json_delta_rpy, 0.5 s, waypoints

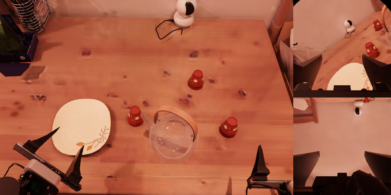R 246 -307 186, 100 0 -2, 1 100 5, 88. L 279 184 175, 91 -41 -9, -39 -75 -54, 71. Camera -12 -10 769, 58 1 -82, 0 -100 -1

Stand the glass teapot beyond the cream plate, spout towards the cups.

{"left": {"position": {"x": 34.0, "y": -105.9, "z": 17.3}, "rotation": {"roll": 23.7, "pitch": -13.4, "yaw": -25.3}, "grip": 0.80}}
